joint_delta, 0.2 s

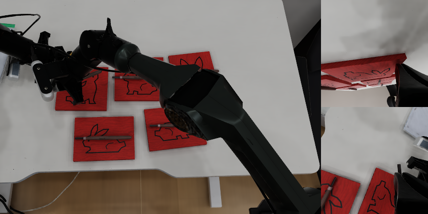R joints 44 156 -125 35 45 -94, 354 177 99, -2 54 -84, 90 37 21, 7. L joints 0 151 -96 -54 48 -43, 452 180 26, 7 -62 -78, 99 -3 11, 0. Camera 0 -5 851, 37 -10 -92, -4 -100 9

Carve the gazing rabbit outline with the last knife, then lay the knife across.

R477527480605493511493 L497503501507491496500
